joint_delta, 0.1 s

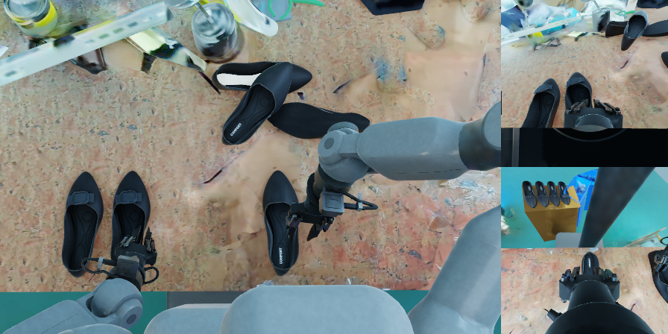R joints 41 60 -118 109 2 26 -33, 223 -96 122, -41 20 -89, 9 98 17, 43. L joints 88 -27 11 -117 -51 9 -43, 251 270 25, 62 -1 -78, -18 -98 -13, 20. Camera 118 15 1388, 20 0 -98, -1 -100 0

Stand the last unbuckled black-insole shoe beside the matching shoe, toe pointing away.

R500500500500500500500501 L499499501502501500501505
